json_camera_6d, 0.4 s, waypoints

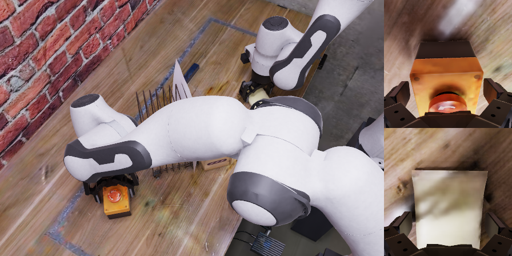R 234 -116 1240, 0 54 84, 92 -34 21, 85. L -218 198 992, 9 80 59, 98 -18 10, 85. Camera 996, 0 -54 -84
{"right": {"position": [0.234, -0.116, 1.240], "rotation": [-0.398, -0.773, 0.494, 0.918, -0.336, 0.213], "gripper": 0.085}, "left": {"position": [-0.218, 0.198, 0.992], "rotation": [-0.182, -0.574, 0.798, 0.979, -0.177, 0.096], "gripper": 0.085}}

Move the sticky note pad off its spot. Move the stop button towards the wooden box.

{"right": {"position": [0.233, -0.115, 1.242], "rotation": [-0.399, -0.772, 0.495, 0.917, -0.337, 0.213], "gripper": 0.085}, "left": {"position": [-0.218, 0.202, 0.995], "rotation": [-0.185, -0.595, 0.782, 0.980, -0.169, 0.103], "gripper": 0.085}}
